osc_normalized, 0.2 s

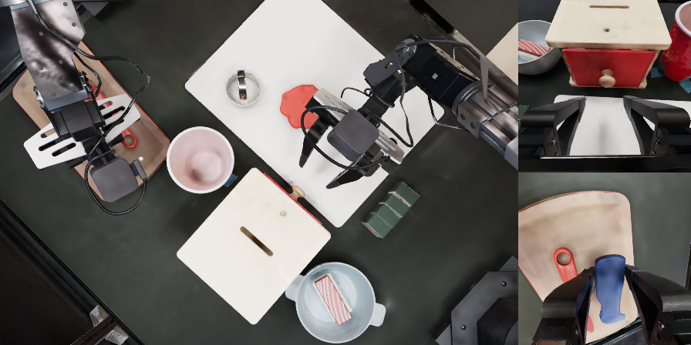R 243 -212 56, 27 -3 -96, 94 -22 27, 32. L 29 65 72, 81 6 -58, 7 -100 0, 45. Camera 131 37 741, -6 -6 -100, -69 72 0

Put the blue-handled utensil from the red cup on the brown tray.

[0.005, 0.000, -0.070, -0.003, -0.001, -0.005, 1.00, -0.002, 0.001, 0.001, 0.000, 0.000, 0.000, -0.74]
